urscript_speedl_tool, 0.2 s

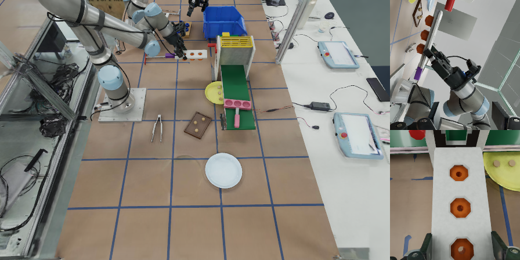R -62 832 1002, 50 86 -1, -1 -1 -100, 69. L -34 741 1309, -18 -10 -98, 35 -94 3, 65. Camera 998, 0 87 50, 100 1 0

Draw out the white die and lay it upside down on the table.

speedl(in_tool([-0.001, 0.000, -0.001, 0.00, 0.00, 0.00]), a=5) # right
rq_move(172) # right
speedl(in_tool([0.000, 0.000, 0.000, 0.00, 0.00, 0.00]), a=5) # left
rq_move(64) # left
